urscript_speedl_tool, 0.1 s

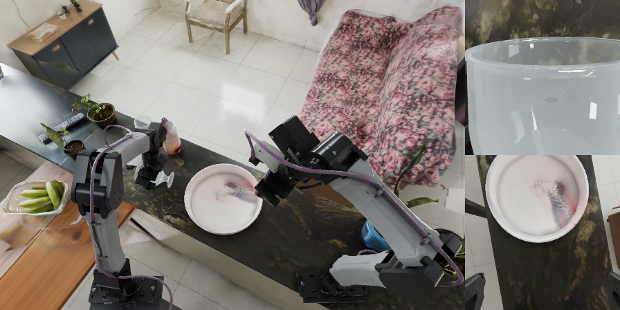R 85 615 342, -36 89 27, 60 0 80, 89. L -315 880 511, -19 98 1, 24 4 97, 89. Camera 914, -1 82 57, 100 2 0

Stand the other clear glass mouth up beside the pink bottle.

speedl(in_tool([0.000, 0.000, 0.000, 0.00, 0.00, 0.00]), a=5) # right
rq_move(1) # right
speedl(in_tool([0.010, -0.005, 0.008, 0.00, -0.72, -0.04]), a=5) # left
rq_move(0) # left
